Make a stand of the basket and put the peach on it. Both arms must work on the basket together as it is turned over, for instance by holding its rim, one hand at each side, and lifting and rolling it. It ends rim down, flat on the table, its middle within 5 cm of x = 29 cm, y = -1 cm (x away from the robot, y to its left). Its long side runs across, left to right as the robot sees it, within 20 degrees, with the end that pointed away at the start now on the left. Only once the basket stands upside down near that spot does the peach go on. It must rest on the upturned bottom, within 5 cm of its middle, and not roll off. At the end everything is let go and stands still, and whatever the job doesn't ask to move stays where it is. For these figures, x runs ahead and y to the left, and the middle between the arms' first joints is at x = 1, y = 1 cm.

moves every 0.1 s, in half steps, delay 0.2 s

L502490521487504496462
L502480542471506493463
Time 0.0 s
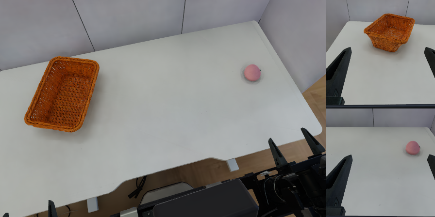C565 R581638297470501595595502530097 L422635251472501596596496528097

L494476561463508491477
L485478569464506489495
L500490548477512493500
L476492545481502494500
L466490555478502491500
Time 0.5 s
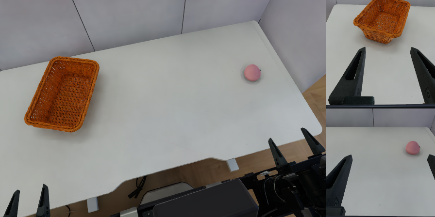C565 R581638297470501595595502530097 L423632262480525595598495521060

L464492556478500491500
L474498559480508492500
L470500564481510492500
L463504566480508492500
L461508565482508490500
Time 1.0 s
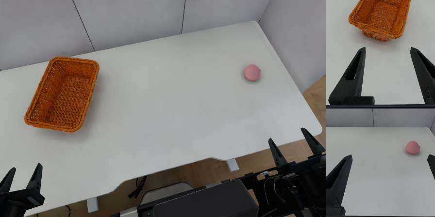C565 R581638297470501595595502530097 L417630275487541590598492517060

L461510565482510490500
L460514563482510490500
L458516562484510491500
L457520564486510490500
L458522562488508490500
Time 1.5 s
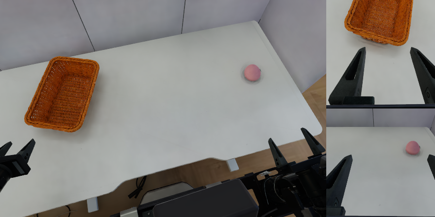C565 R581638297470501595595502530097 L409632290499555584599487509060

L456524560488508492500
L456524560490510493500
L457526558490510491500
L459532559490510491500
L459532559492510491500
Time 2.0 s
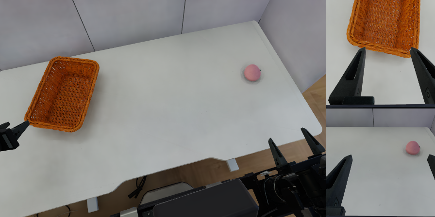C565 R581638297470501595595502530097 L399637305511562578598481502060

L460534557492508491500
L460536557492508491500
L461538557494508492500
L461540557494508492500
L466544555496508493500
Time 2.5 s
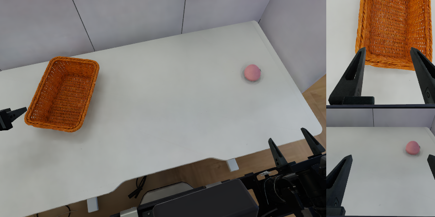C565 R581638297470501595595502530097 L391644319522566572596473495060

L468544555496508493500
L473542548496508493500
L481530534499504496500
L491526529
L500522527500502500500
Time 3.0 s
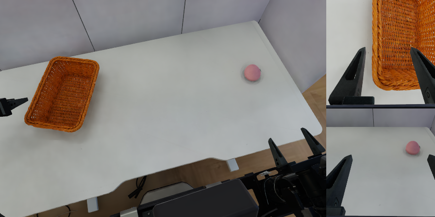C565 R581638297470501595595502530097 L384654331531567568594467490060

L502522528
L505522525
L502518520500502500500
L501514517
L502512515
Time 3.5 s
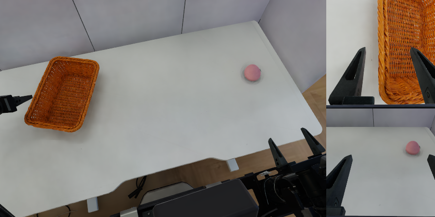C565 R581638297470501595595502530097 L383659336532567567593466489060

L502512515
L502512515500502500500
L502512513
L501508509
L503504505
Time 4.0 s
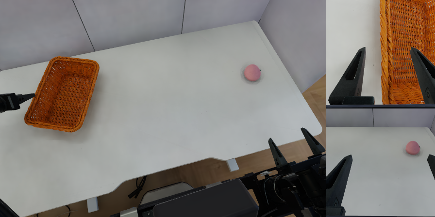C565 R581638297470501595595502530097 L383661339532567567593466489060

hold
hold
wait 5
L508518515500498500500
L515530527
L522538530500498500500
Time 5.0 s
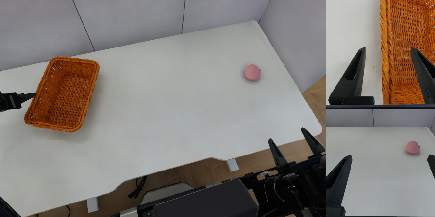C565 R581638297470501595595502530097 L383662340532566567593466489060

L514528515
L511520512
L506516514
L508518515
L508516515
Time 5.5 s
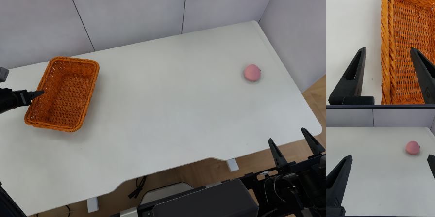C565 R581638297470501595595502530097 L387668346531566568594466490060

L505510512
L505508512
L505510512
L505510512
L503506509
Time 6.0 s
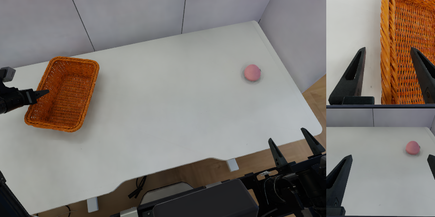C565 R581638297470501595595502530097 L388671348531567568593466491060

L501502504
hold
hold
hold
L498500501500500500460
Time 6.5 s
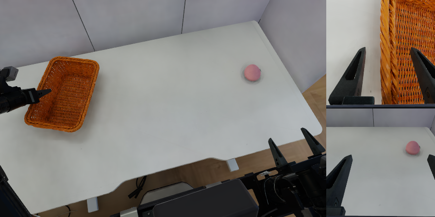C565 R581638297470501595595502530097 L389673350532567568593466490060

L498500499500500500460
L500500500500500500460
L500500500500500500474
L500498500500500500483
L500500500500500500483
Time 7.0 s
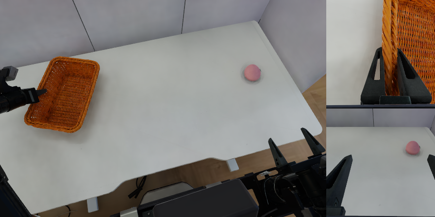C565 R581638297470501595595502530097 L389673350531567568594466491017

L500500500500500500483
L522498482494486500490
L547496462487470500490
L544496467490482499490
L550500465489486496490
L550502459486472498490
L545500464487480500490
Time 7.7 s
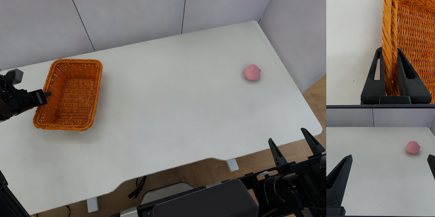C565 R581638297470501595595502530097 L395672346521570568594466506017

L555504465489484496490
L556506461487474496490
L549506463488480498490
L555506463487482494490
L560508460485474493490
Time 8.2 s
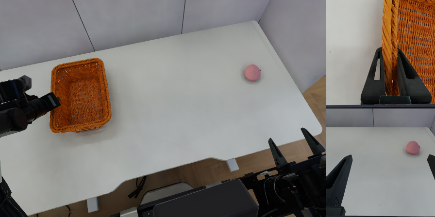C565 R581638297470501595595502530097 L405671338507576565589466530017

L555508463487482496490
L560508462487484494490
L563508459486476491490
L558510461487482494490
L562508462487484494490
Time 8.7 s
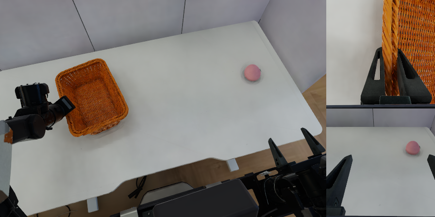C565 R581638297470501595595502530097 L417671332497580560578465551017

L566508462488476492490
L561508464488482492490
L563508465488484492490
L567506466488478490490
L562504469490484493490
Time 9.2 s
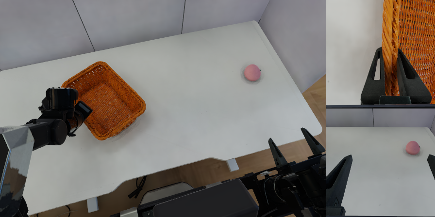C565 R581638297470501595595502530097 L430671325491585552564465568017

L563502473492482491490
L569502473493476489490
L564502476492484491490
L565500478492484491490
L569502479493476489490
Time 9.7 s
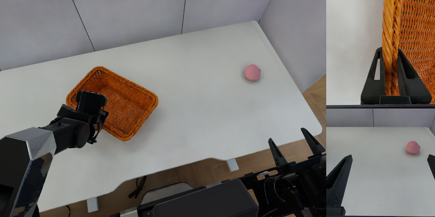C565 R581638297470501595595502530097 L445672318488589544544465582017

L565504480494482492490
L567504481495484490490
L573504481495478488490
L565504485495482490490
L567504485497484491490
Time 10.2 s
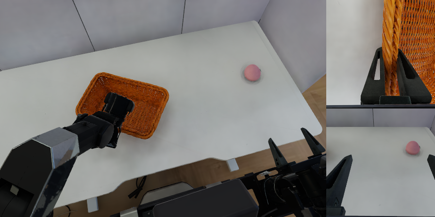C565 R581638297470501595595502530097 L460672313487591539522465591017

L573502487497476489490
L567502485497482491490
L570504490499482489490
L567504491500478487490
L566506491499484489490
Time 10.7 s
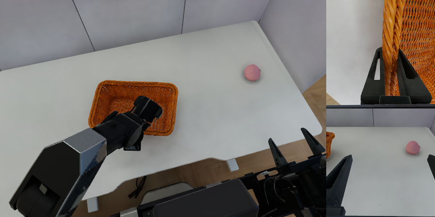C565 R581638297470501595595502530097 L475672310488593534500465594017

L542504494500492494490
L535504496499492496490
L534502498500490494490
L537502497500492494490
L530502497500492494490
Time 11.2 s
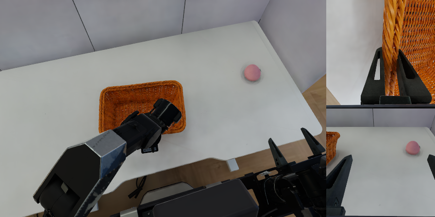C565 R581638297470501595595502530097 L486673309489594533485466593017

L526502497502494494490
L523502499501496496490
L523502499501496496490
L523502501501494496490
L521500500501494496490
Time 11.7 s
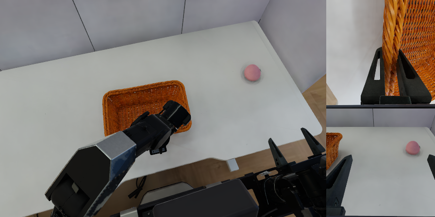C565 R581638297470501595595502530097 L491673308489594533479466591017

L516500501
L510500501
L506500500
L506498500
L506498500
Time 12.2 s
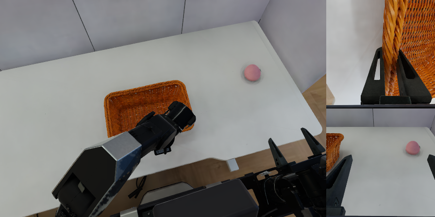C565 R581638297470501595595502530097 L493673308489594533476466591017

L506498500
L504498501
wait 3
R486500506489494503463 L502498501501500498540
R473502515475488507463 L502494499501500498540
R473502519470490508476 L500468487499500502534
R474502517475490505494 L503440478499500502514
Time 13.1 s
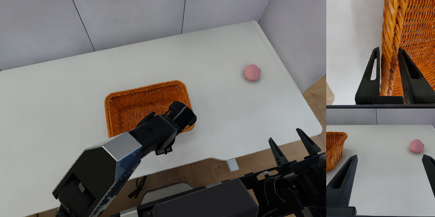C565 R579638298466506594594505533074 L494673308491594533475466591035

R481502515480492504500 L505428476
R480502519477492508500 L487434500504512495500
R471502518474486509500 L468440522505524491500
R478502516480490504500 L463456526505516491500
R476504518479488506500 L455468530505516489500
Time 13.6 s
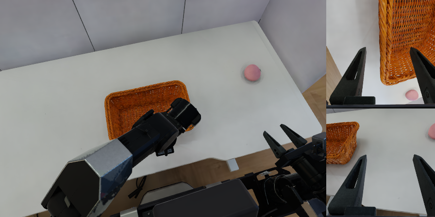C565 R573639302457523587590519539060 L496660305496594534481466592059

R472504523474486511500 L450474533506526487500
R477508533470490510500 L434476538508526488500
R477510533470488510500 L431476540510526486500
R472512531469484511500 L433484534510526486500
R475512534469486511500 L432490529512524487500
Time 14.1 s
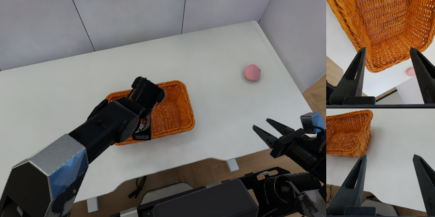C565 R566640306444536575582534545060 L487652314517590539499460592059

R475514534471486512500 L432494525514524488500
R475516534471486514500 L431498521514524488500
R475520534471486514500 L430502516515524486500
R476520537471486514500 L433506513515522486500
R476522537471484514500 L433510509517520486500
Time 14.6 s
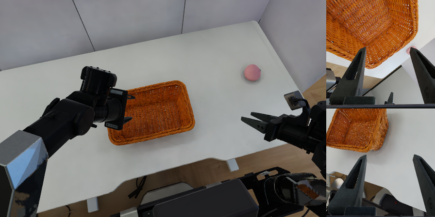C565 R558643313430545555571555545060 L474648321541581543518447583059

R478524537473486515500 L436512505519522487500
R476526537472486516500 L437516500519520487500
R476528537472484516500 L440520498519518487500
R476530537472486516500 L444528493519518487500
R474532536472486516500 L444534491517518484500
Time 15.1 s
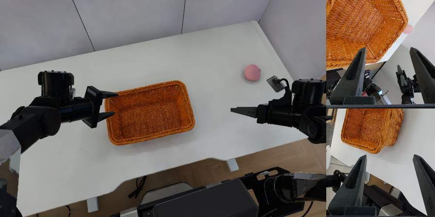C565 R552648321417545533555574539060 L461648324562564545527428564059

R473534534473484519500 L450538487517518484500
R471536533473484519500 L452542487519516485500
R471540533474486517500 L459546483520516483500
R469540532473486519500 L464552481520514483500
R468542530473484519500 L471556479520514483500
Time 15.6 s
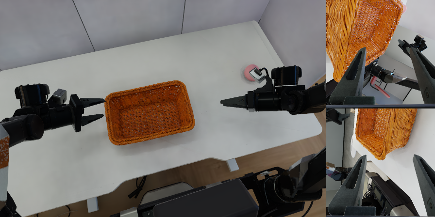C565 R546656329407536512538589527060 L451653322579544543527412540059

R466546529473484519500 L476556476520514483500
R465544527476484518500 L482556476520512483500
R468540522478486516500 L488552478517510484500
R476530516484490512500 L491542481510506488500
R476520509489492507500 L501530490504504493500
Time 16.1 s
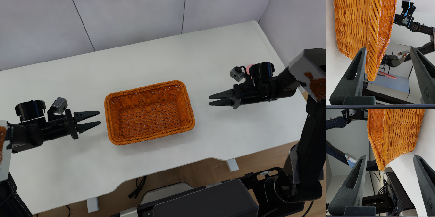C565 R538665336402520493519598511060 L446663318590521538517402514059

R474512504494492505500 L509520497504506495500
R474508503499492504500 L513514498503506497500
R481508500497492503500 L513516498501506496500
R485508502497494503500 L511512499
R485508502497494503500 L508512500501504498500
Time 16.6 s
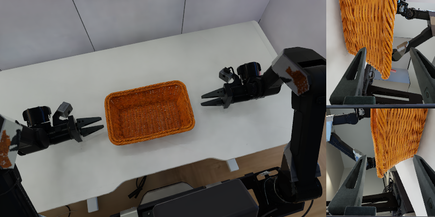C565 R532669338402514485513599504060 L448668317593513534512401507059

R483506501499494504500 L509510499502504499500
R483506501497494503500 L509512499499504498500
R489504501 L507510498
R496502501 L502508499
L501506498
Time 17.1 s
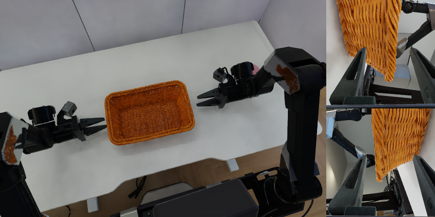C565 R529670338402511481511599503060 L450670317594511531510401503059

L501504498
L501504498
L501504496
L501504498
hold
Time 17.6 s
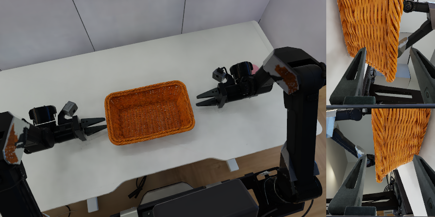C565 R529670339403511481511599503060 L450670317594511531510401503059

hold
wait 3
R481502492500496500500 L503500503501504498500
R469502486 L505502504501506498500
R474502484502494501500 L504500507
R481506486 L511500512500506500500
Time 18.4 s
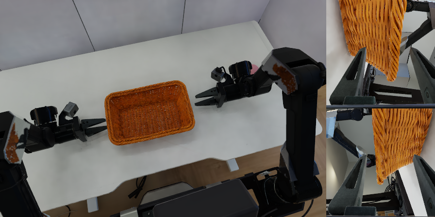C565 R526670339403510479510599502060 L450671317595511530510401504059

R481506492 L517500514502508501500
R482506490 L519502512500508500500
R484506491 L514500509
R487504494 L508498507
R487504494 L507498504
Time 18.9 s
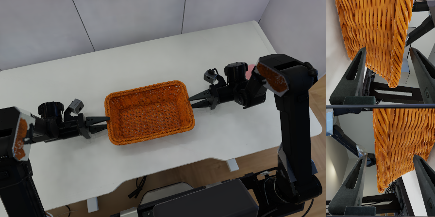C565 R521670336403510477509600502060 L454671319596511525510401504059

R487506496 L506500500
R487506496 L508498500
R493504496 L504498501
R497502497
hold
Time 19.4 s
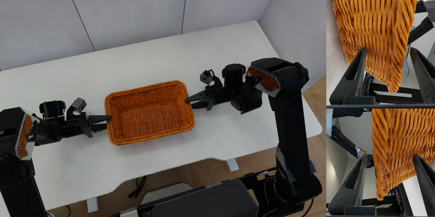C565 R518671335403510477509600503060 L455672320596510524510401504059

hold
hold
hold
hold
hold
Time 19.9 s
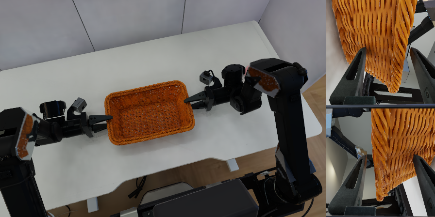C565 R517671335403510477509600503060 L456671320596510524510401503059

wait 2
R500500500500498500494 L500500500500500500494
R500500500500498500494 L500500500500500500494
R499498502500500500488 L500500500500500500488
R499498502502500501488 L500500500500500500488
R500498500500500500488 L500500500500500500488
R500500500500500500488 L500500500500500500488
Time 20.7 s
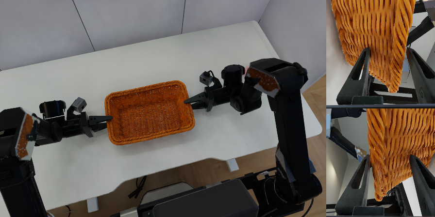C565 R517672335403510477510599502048 L455671320596510524510401503047

R500500500500500500488 L500500500500500500488
R500500500500500500488 L500500500500500500488
R500500500500500500494 L500500500500500500494
R500500500500500500494 L501500498500500500494
R504476499508498502494 L504476495510500501494
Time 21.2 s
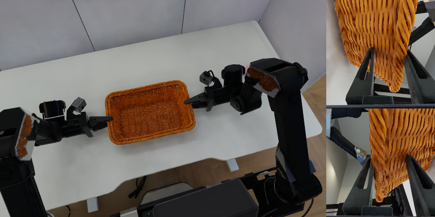C565 R517671335403510477510599502041 L455672320596511525511401503037

R507452498518496503504 L506452494518502503504
R511438499525494508500 L511440491527502506500
R514438502531494509504 L516440490531502507500
R512458502531494509500 L517458486535504509500
R510468503531494509500 L512472487536504507500
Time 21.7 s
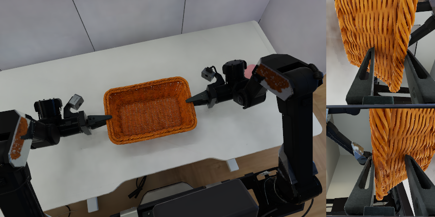C565 R519665334404511476508598516038 L456664319596511526514401491037

R505482504548492515500 L508484494551506511500
R503488503561492519500 L506492495564508516500
R501492502576490524504 L503494497579510522500
R500492500588488527500 L503494497590512526500
R500492500594488529500 L502492499595514525500
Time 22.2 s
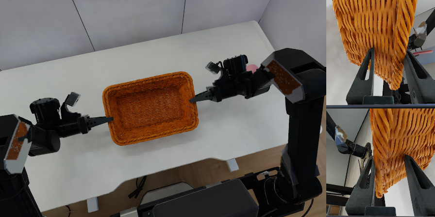C565 R520661334404512475495581559038 L458660317595511528525419447037

R500492500599488531500 L503492503601514527500
R501492498601486531500 L503492503602514527500
R499492496601484531500 L502492501602512527500
R497492495596486529500 L504492501599512526500
R495494494592486528500 L504492501597512526500
